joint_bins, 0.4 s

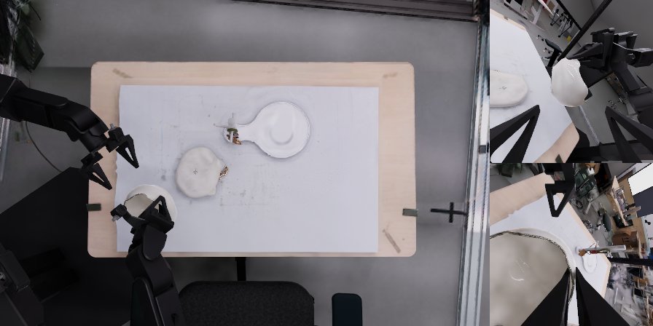R joints -102 42 92 -115 -59 16 46, 434 -47 249, 52 55 -65, 77 2 63, 8. L joints 54 -48 -51 110 118 -6 -47, 389 66 231, 4 -98 -21, -73 -17 66, 99. Camera 623 -142 1515, 3 4 -100, 82 -57 0

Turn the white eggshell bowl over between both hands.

128 128 129 127 128 127 128 0 129 128 128 129 126 130 129 253
